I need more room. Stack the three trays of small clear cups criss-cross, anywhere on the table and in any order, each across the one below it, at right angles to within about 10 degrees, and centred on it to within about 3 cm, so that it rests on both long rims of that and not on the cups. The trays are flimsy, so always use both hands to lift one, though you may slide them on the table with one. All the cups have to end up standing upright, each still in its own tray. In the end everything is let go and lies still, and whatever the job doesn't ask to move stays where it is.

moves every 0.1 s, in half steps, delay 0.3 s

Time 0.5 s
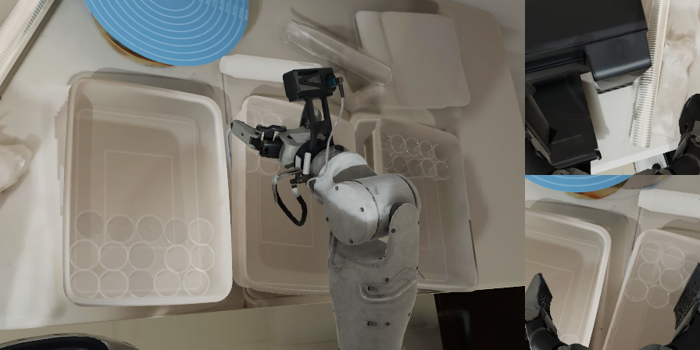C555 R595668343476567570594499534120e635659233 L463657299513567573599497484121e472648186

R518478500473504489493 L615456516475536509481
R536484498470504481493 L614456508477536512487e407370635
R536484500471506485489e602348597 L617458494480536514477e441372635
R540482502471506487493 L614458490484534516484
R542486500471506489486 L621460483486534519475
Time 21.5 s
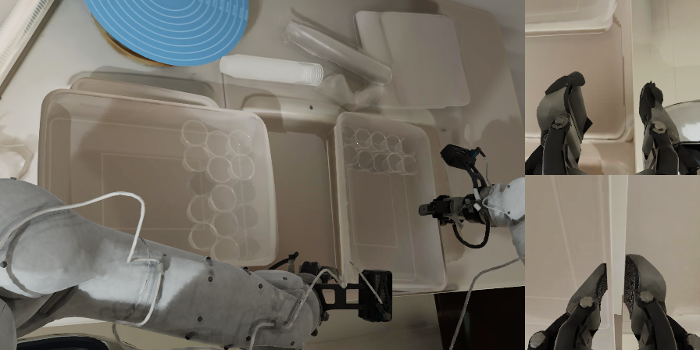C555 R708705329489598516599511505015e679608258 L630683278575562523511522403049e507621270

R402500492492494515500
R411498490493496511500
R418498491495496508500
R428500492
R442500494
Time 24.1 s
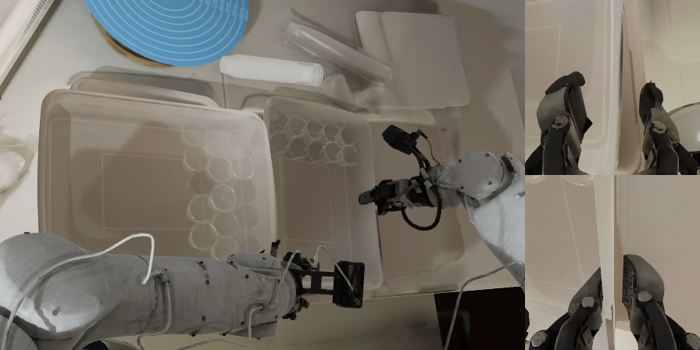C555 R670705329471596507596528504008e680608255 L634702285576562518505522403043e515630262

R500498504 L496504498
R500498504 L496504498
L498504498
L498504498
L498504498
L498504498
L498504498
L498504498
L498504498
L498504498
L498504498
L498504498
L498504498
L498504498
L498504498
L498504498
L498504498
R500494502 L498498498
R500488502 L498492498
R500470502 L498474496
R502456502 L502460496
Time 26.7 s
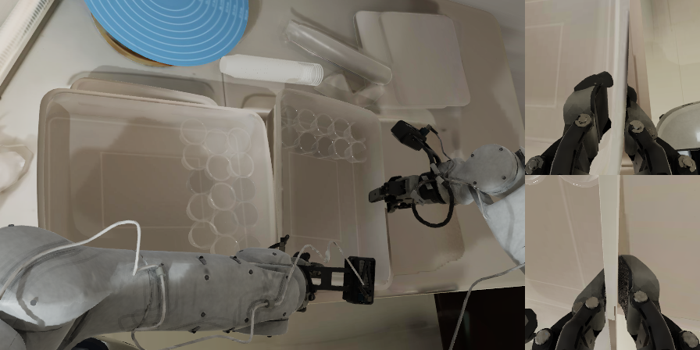C555 R670696328472596506596528504003e682604253 L634694285576563519506522403003e512630264

R501404508 L502406500
R501418506 L502420498e493492507
R501430506 L504432498e498498502
R504454502 L504454496
R504468504 L502470496
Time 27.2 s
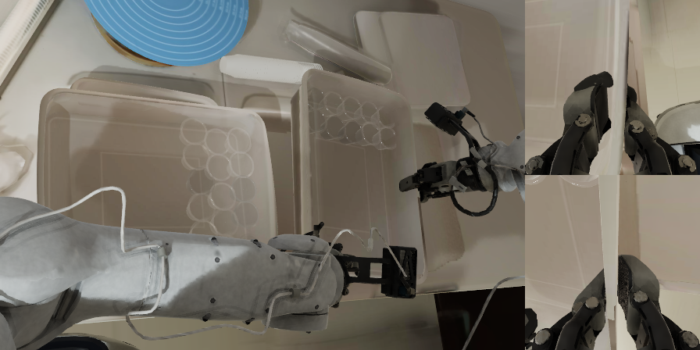C555 R670675328471596505596528504003e684597249 L634673286576563519506522403003e508625268

R502484502 L502484496
R502490502 L502492496
R502494502 L503496494
R502494502 L502496496
R502494502 L502496496
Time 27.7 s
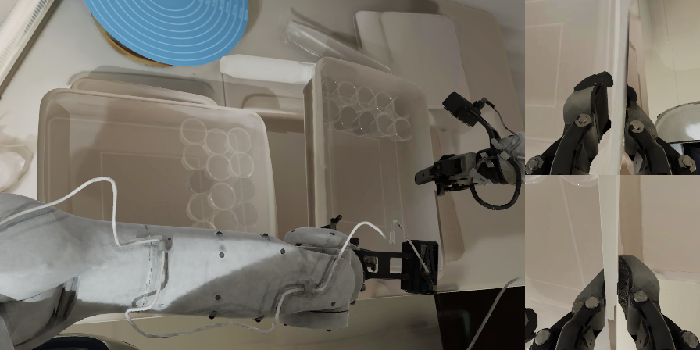C555 R670667329471596506596528504003e685595248 L634665286576562519506522403003e507625268

R502496502 L502496496
R502496502 L502498496
R502496500 L502498496
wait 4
R496498502 L494500495
R490498499 L490500495500500498498
R476496497498500496497 L477500489498498496498
R464496494 L467500486
R447498490500496496497 L452502483498498496498
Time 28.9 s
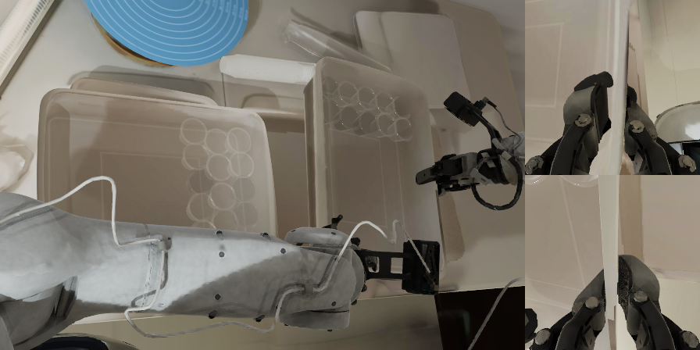C555 R669666329471596506596528504004e685594247 L634665286576562519506522403003e506625268

R435500489500494496497 L440502479
R417504485498494498497 L424504474498496498498
R407504482500494500497 L414504473e416522477
R401504483500494500497 L408504472500496500498e411522470
R401504483500494500497 L408504472498496500498
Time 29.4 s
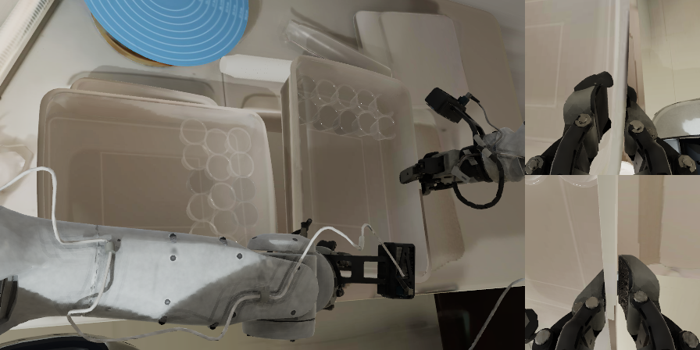C555 R657666326474597505597526505004e685594247 L622664283577560520509521403003e494627267

R399504485500492500497 L408504474498494500498
R399502487502492500497 L408502476
R399502489502492500497 L406504478498496500498
R396500491502494500497 L406504480500494500498e410498442
R396502491500494500497 L406504480e411496434
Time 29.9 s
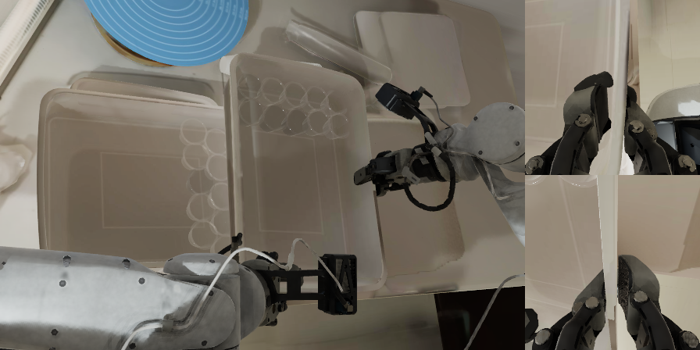C555 R632666322474597503596526508003e684598251 L599665277577560523513521403003e472629261

R399502489500492500497 L408504480498496500498
R402502492500492500497 L411504482498496500498
R408502494500494500497 L415504483498496500498
R418504495 L425506486500496500498
R426506496502494500497 L433508487
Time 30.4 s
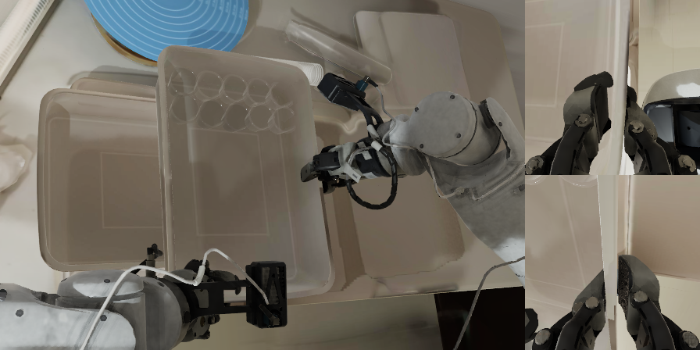C555 R607666320474597502596526512004e678607261 L576665273576560526517521404003e450625248

R448512496e476498534 L453512489
R466516496e485490525 L469516491498498500498e480494462
R484514498 L485516494e493506475
R492514499 L492516495
R498512502 L498512500
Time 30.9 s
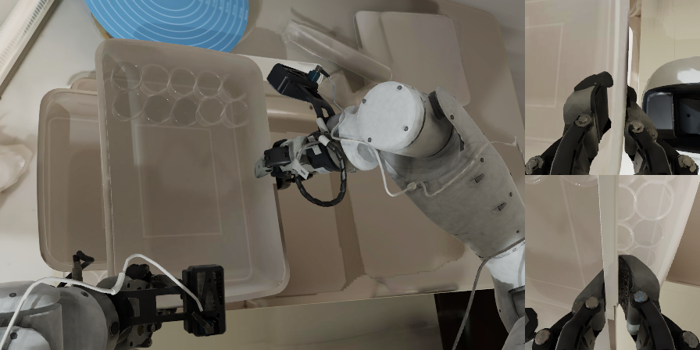C555 R590668319473596502595526516004e670612271 L561666271575560528519521404003e437618236

R500510500 L498510498
R500508500e501486506 L498508498
R500506500e501486506 L498508498
L500504498
L500504498
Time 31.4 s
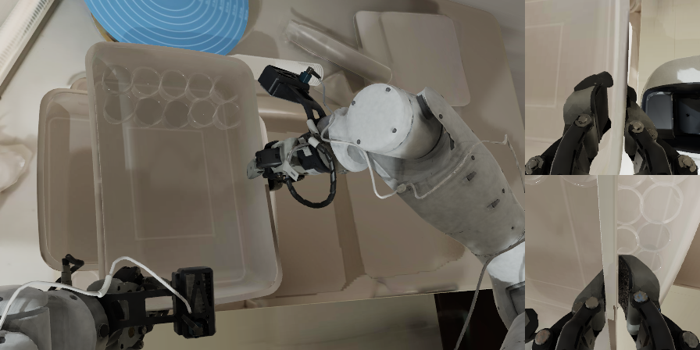C555 R588670318473596502595526516004e669612272 L559668271575560529520521404003e436618232

L500504498
L500504498
L500504498
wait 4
R500502502 L498504500
R500506500 L498508500
R500506500500500500535 L500506498500500502536
R500504500500500500535 L500504498500500502536
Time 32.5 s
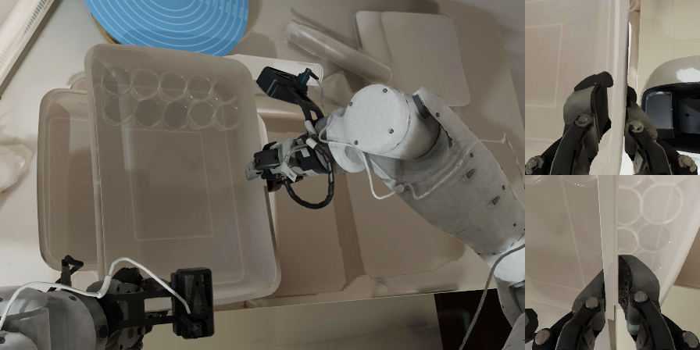C555 R588670318474596502595526516004e670610273 L559669271575560528520521404003e436619232

R501504494498500500527 L502496504502498498527
R499504490496498500508 L499492510502498498507
R499504490 L499492510
R499504488 L499492514
R499504490 L499494512
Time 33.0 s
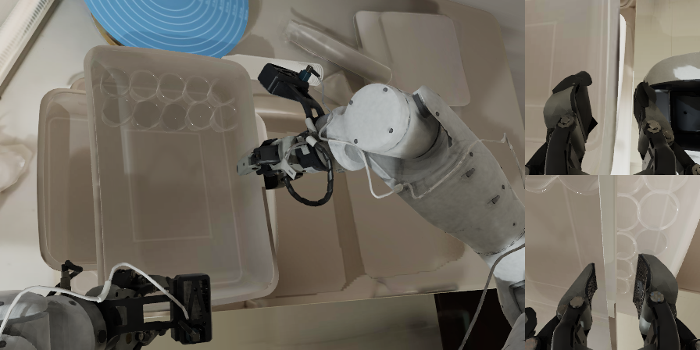C555 R589670320474596504595525516036e670610273 L559671269575561527519519404038e436619232

R499504492 L499496508
R501490494 L500490504498500498500
R504478496502500500500 L500482502495500493500
R517448506510502501500 L500462498485502486500
R529424511512504501500e528454479 L501446494476504483500
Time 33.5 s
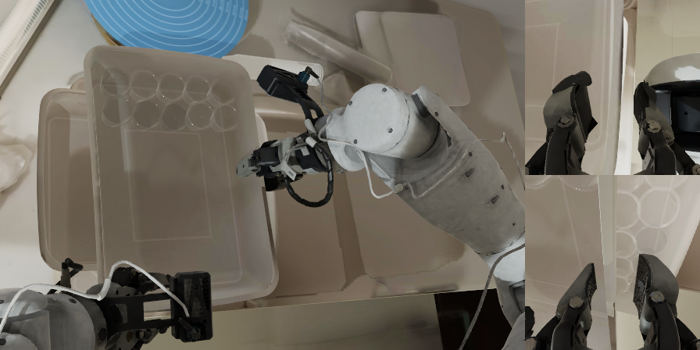C555 R589671319474597502595525516037e670609272 L559670270575560527519519404038e436618232

R562414525522506500500e543444454 L485422512472504479500
R591418536530508497500 L471406527471504475500
R606440540531508495500 L443420558483502486500
R606460540530506497500 L428440575496502496500e480462480
R593478532525506497500 L430464573504502500500e488476483
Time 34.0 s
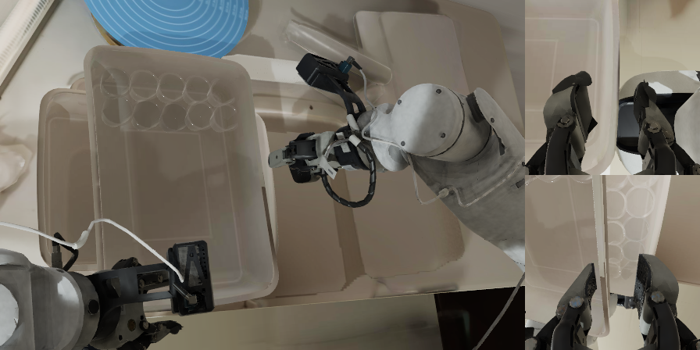C555 R597656321474596513596524517037e676602266 L558657269584552513518496402038e433613231

R578488524519506496500 L441478560508500503500
R549494515512504497500 L462490538
R533498508506504499500 L475492525
R514500501 L489496511
R506500501 L495498506
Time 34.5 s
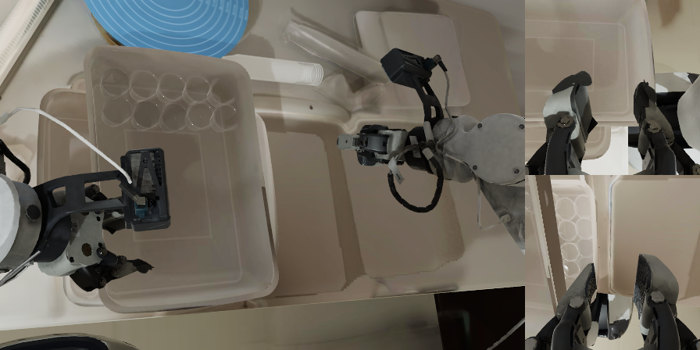C555 R619648330477591535597518517037e685594249 L543645283586550510515492401038e429605227

hold
hold
hold
hold
hold
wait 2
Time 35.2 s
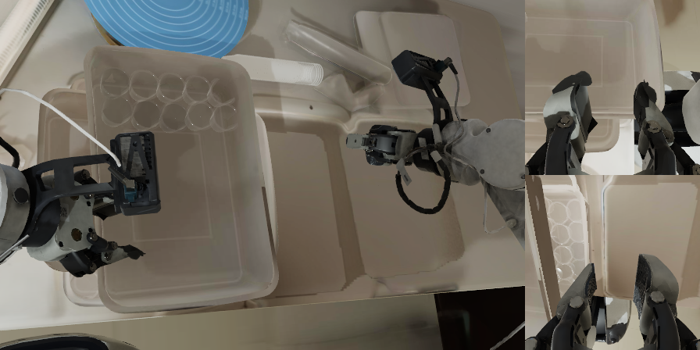C555 R622648330478590537597517516037e685593246 L541645285586550510516493401038e428604227

hold
hold
hold
hold
hold
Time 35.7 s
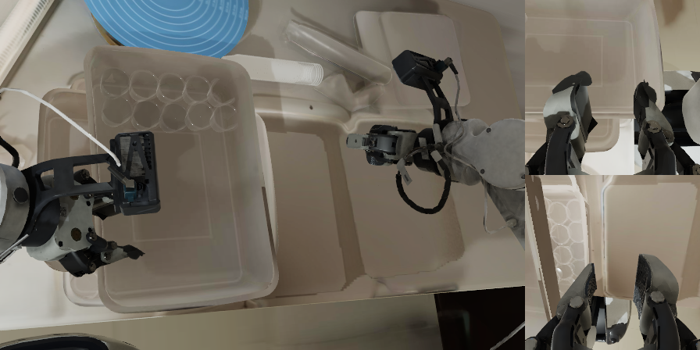C555 R622648330478590537597517516037e685593246 L541644285586550510516493401038e428604227

done
